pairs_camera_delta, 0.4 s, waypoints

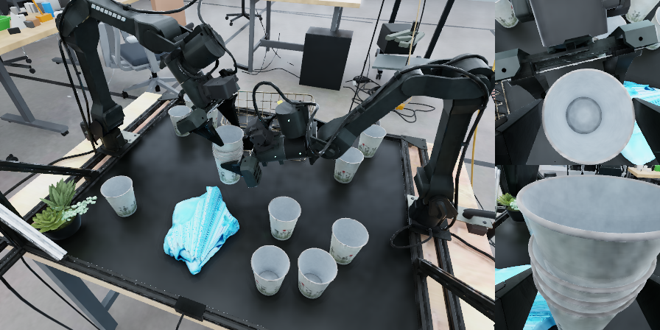R -43 -23 701, -92 11 37, 21 -66 72, 72. L -46 -75 659, 52 78 35, -43 60 -67, 75. Camera 593, 0 -74 -67

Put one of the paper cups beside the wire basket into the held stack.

R: position x=+0 y=+0 z=+0 rotation rx=+0.1 ry=+0.0 rz=+0.0 grip=-3 | L: position x=+0 y=+6 z=+6 rotation rx=+0.1 ry=-0.1 rz=+0.0 grip=+5
